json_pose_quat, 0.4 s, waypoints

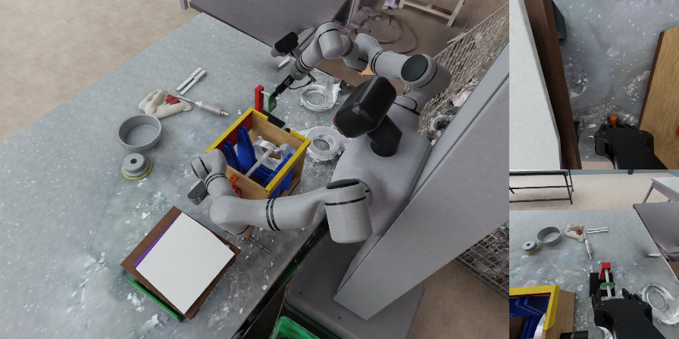R 407 -209 229, 47 -5 -88, -10 -100 0, 58. L 268 230 17, -34 1 -94, -5 -100 0, 14. Camera -27 595 1090, 31 -46 -83, -83 -56 0
{"right": {"position": [0.407, -0.209, 0.229], "rotation": [0.013, 0.969, -0.048, 0.241], "gripper": 0.058}, "left": {"position": [0.268, 0.230, 0.017], "rotation": [0.003, -0.985, 0.024, 0.172], "gripper": 0.014}}

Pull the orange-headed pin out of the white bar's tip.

{"right": {"position": [0.407, -0.209, 0.230], "rotation": [0.011, 0.969, -0.047, 0.243]}, "left": {"position": [0.267, 0.229, 0.022], "rotation": [0.002, -0.985, 0.024, 0.173], "gripper": 0.054}}
